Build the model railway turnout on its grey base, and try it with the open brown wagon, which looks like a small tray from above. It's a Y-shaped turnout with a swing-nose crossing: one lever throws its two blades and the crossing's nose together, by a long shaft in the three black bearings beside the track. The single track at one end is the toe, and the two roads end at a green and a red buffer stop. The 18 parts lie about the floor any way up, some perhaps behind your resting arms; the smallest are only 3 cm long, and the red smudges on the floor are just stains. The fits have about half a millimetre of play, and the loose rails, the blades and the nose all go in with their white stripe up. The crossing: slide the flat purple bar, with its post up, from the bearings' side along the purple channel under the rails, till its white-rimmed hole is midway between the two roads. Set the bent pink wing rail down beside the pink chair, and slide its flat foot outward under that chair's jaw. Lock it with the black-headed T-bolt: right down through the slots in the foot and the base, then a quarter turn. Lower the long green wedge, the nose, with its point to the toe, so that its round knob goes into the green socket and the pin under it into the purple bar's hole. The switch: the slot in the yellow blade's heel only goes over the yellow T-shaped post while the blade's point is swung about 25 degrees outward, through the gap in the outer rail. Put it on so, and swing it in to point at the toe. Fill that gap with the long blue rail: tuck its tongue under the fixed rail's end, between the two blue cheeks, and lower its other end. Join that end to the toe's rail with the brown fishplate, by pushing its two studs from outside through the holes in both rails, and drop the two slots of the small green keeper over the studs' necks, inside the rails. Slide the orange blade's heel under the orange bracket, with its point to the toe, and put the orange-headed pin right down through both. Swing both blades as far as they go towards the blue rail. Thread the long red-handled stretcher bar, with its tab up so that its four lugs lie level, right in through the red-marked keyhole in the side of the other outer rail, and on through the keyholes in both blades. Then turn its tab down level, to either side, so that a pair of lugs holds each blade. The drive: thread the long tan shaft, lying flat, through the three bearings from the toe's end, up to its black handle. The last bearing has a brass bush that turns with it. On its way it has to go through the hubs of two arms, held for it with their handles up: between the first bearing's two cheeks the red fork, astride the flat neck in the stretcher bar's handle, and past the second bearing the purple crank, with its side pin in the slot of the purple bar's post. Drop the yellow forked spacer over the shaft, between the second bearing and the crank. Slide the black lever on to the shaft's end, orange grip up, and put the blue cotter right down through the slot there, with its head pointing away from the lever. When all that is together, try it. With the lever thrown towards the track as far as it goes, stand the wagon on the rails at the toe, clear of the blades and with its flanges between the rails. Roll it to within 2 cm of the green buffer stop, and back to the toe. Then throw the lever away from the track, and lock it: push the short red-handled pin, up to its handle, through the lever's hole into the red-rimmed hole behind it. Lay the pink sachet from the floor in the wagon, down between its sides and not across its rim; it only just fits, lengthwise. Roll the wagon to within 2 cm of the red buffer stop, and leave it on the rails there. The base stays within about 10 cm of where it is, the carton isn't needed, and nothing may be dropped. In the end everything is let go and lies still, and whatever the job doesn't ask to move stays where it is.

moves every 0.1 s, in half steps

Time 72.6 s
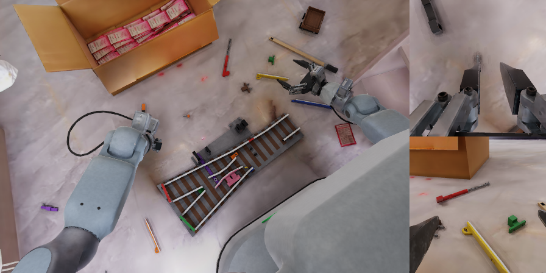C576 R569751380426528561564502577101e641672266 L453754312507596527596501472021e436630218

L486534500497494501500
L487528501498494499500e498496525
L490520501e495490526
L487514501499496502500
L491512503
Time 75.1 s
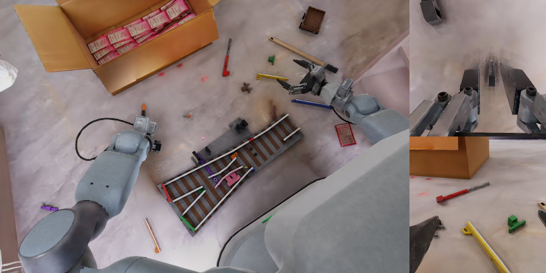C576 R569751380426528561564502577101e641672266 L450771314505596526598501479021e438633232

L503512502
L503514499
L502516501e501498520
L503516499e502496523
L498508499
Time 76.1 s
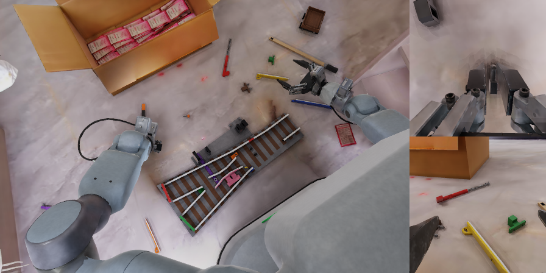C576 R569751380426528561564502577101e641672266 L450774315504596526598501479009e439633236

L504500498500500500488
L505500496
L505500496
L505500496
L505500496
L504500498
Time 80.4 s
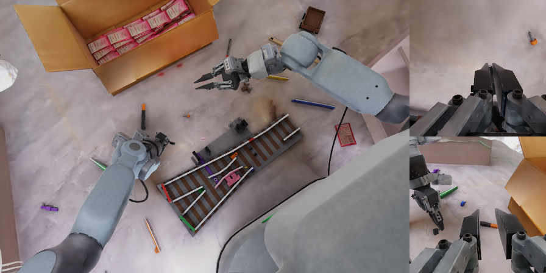C576 R489706342409538483476487596018e630673300 L465757314519590538545457578005e436631216

R463480454510476492500 L512486500500476488496
R459482445514470490500 L513482502500470486496
R470482459512478493500 L508488498499478490496
R475486462513480492500 L512486500499478490496e509512475
R476496449514472485500 L513482502500468486496e512516467
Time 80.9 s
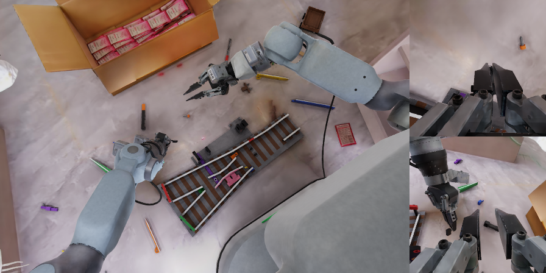C576 R482704331418549469455480587018e623671309 L467753313519589542521454586005e437632211

R476492446517468485500 L518478502499464483496
R479496451520470484500 L517478499499464483496
R491508456521470483500 L517478499501466484496
R494510458523470484500 L517480499501466484496e523526458
R501520469524474482500 L519480500499464483496e529534455
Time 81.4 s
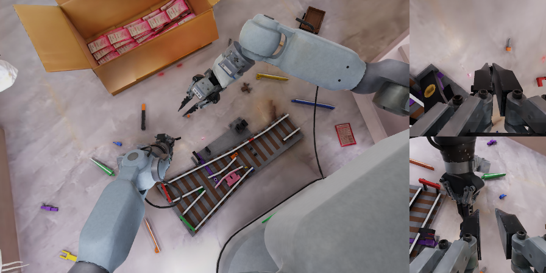C576 R480706321437567461431475568018e613667321 L471748313517586547485455588005e440635202

R507528474522474481500 L521478501500462481496
R515538481523476479500 L522478503499464483496
R519550489525478480500 L519478500499464483496
R517560492520482484500e484474535 L519480503501468484496
R515562495515488488500e491478528 L518484502502474487496
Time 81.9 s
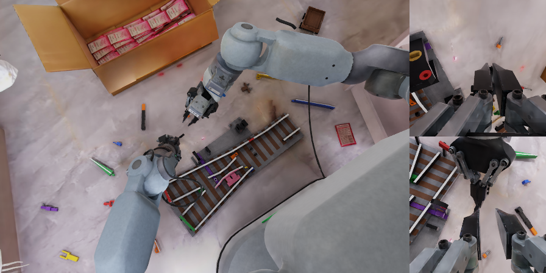C576 R483717317455582465417476549018e607663329 L475743313514585552453460579005e449644192

R516558505514492490500 L511486502501480491496
R512546503510494492500 L508490503500486493496
R504524501502496497500 L512486503500478488496e551540473
R501508498 L515482503501466484496e572552466
Re501490513 L520480499501466484496
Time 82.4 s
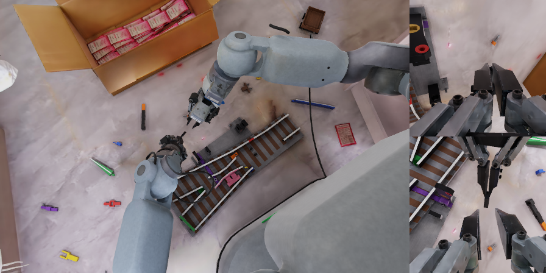C576 R485725317460586467414477545018e606661331 L477740313511584554433466566005e461653185

Re500488514 L514482500500472486496
R501502506 L511484505500476488496e561538483
L511486502500478488496e566540486
L511486502500478488496
L507486500501476491496
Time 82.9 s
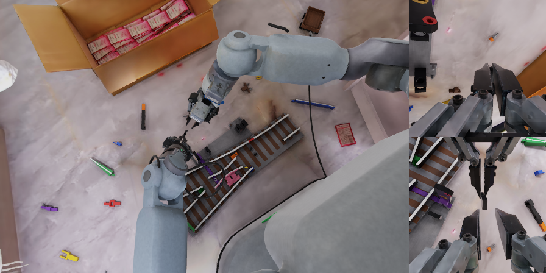C576 R485724317460586467414477545018e606660333 L479737313507583555418474550005e474661181

L508488503502482494496e561530494
L508494503501492496496e544522498
Re502492508
Re502492508
hold
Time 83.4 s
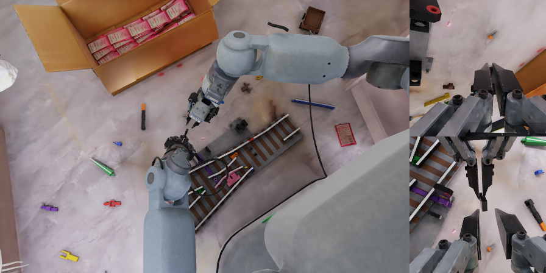C576 R485725317460586467414477545018e606659333 L481736313506583556414476546005e481664181

hold
hold
R498514496
R494524494503500499500
R494522491
R492516487
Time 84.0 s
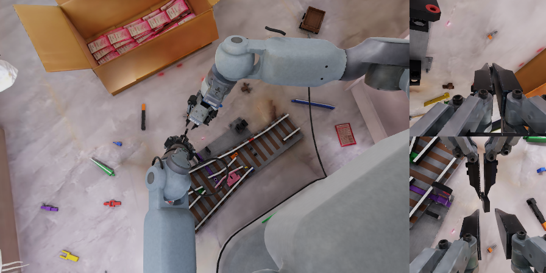C576 R484728317460586469414477545018e605660333 L481736313506583556414476545005e481664181

R491514492
R492516490
R494514491
R494512491
R494510491
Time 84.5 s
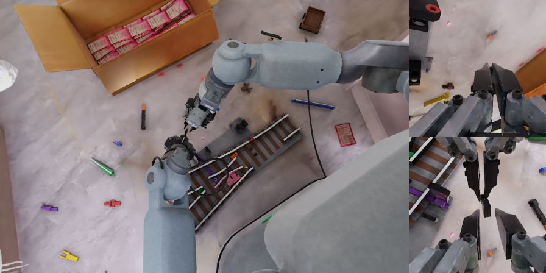C576 R483731316460586469414477545018e603661332 L481736313506583556414476545005e481664181

R494510491
R497506493
R499504494
R498500496
R498500496
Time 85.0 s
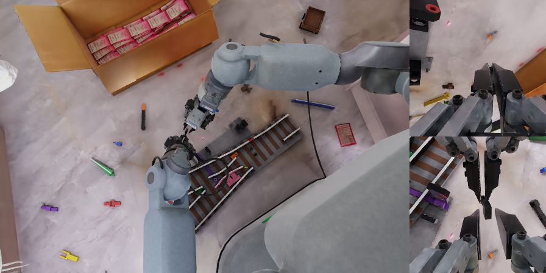C576 R482732316460586469414477545018e603661331 L481736313506583556414476545005e481664181

R499500494500498500482
R499500494500498500482
R498500496500498500490
R498498496500498500493
R498498496500498500493
R498500496500500500493
R498500496
R498498496
R498498496
R498500496
R498500496
R498498496
R499498494
R498500496
R498500496
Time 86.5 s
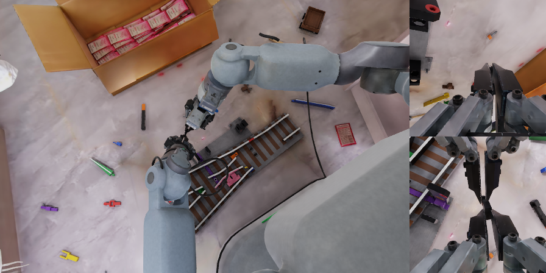C576 R482733316461586469414477545007e603661331 L480736313506583556414476545005e481664181

R498498496
R498498496
R498498496
R498500496
R498500496 L501500498500502500514
R498498496 L501500498500502500508
R499498494 L498482484500500500505e529506488
R499500497 L494464472e538504475
R499500497 L497450472
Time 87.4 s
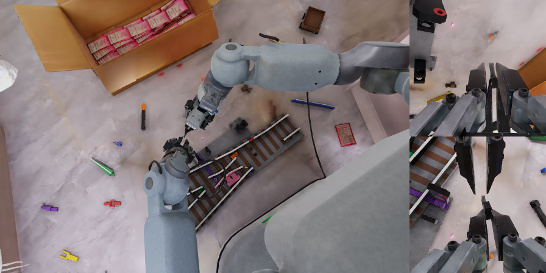C576 R482733315461586469414477545007e602661331 L480732310507583556415476546013e485665178

L494448472
L496468481e518498483
L497486493e522506495
L503496499
hold
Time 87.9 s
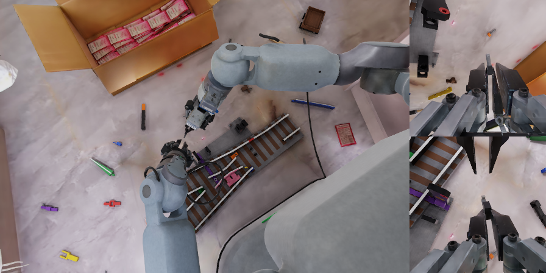C576 R482733315461586469414477545007e602661331 L480727307506583556414476546013e488664175

hold
hold
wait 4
R505494496509488497493
R510488492520478491493
R518484480525472490493
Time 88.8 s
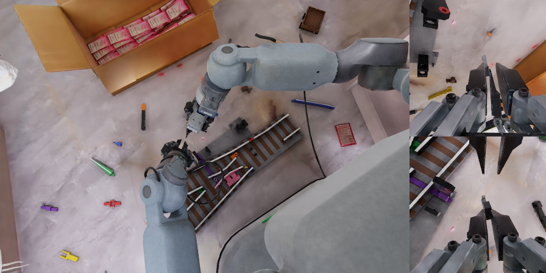C576 R484732314467590473409477534007e600659334 L480726307506582556414475546013e488664175

R526484474527470491493
R540488464524470492493
R546490458524470492493e495468533
R556498455526472493493e500466533
R559500453527470496493
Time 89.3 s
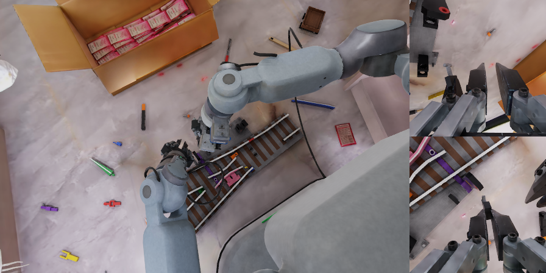C576 R494729306477597488403478504007e598653340 L480726307506582556414475546013e488664175

R542502465515480495493
R541506467512482496493
R548510467518478498493e494476520
R547512461514480497493e492474523
R542518468516480498493
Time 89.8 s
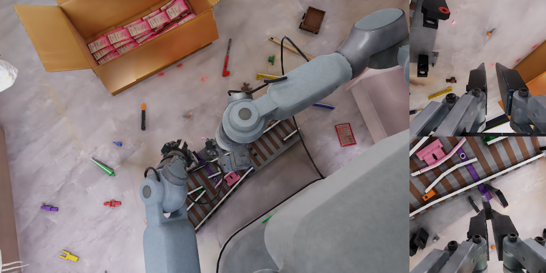C576 R504731297480598498403480484007e597649343 L480726307506582556414475546013e488664175

R547526468517476499493
R547524461511478498493
R543532463511480498493
R542544468516476498493e484500499
R542544465513478499493e484500499
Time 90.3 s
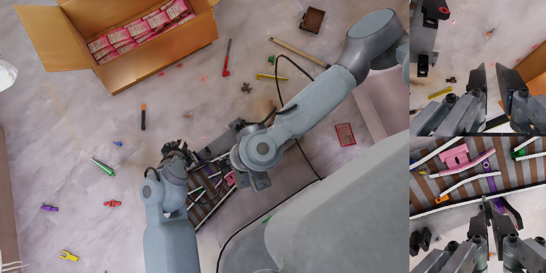C576 R513739289480598507408484463007e596649342 L480726307506582556414475546013e488664175

R532550476512480500493
R528560480513478502493
R532566480513478499493
R525542488507488497493
R514536497506492499493
